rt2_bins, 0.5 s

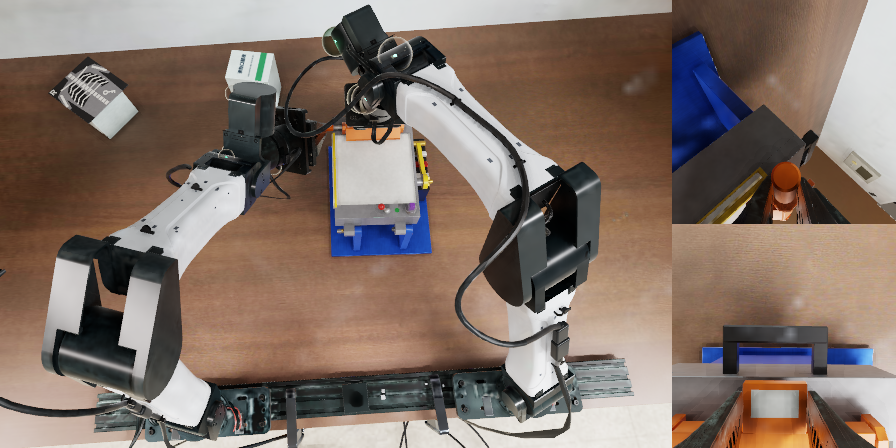R 470 -53 148, 39 -2 -92, -4 -100 0, 29. L 451 39 139, 57 -58 -59, 71 -2 70, 11. Camera 61 30 791, 31 -1 -95, -7 -100 -1

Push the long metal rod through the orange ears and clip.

0 128 128 128 128 128 128 255 128 124 128 128 128 127 255
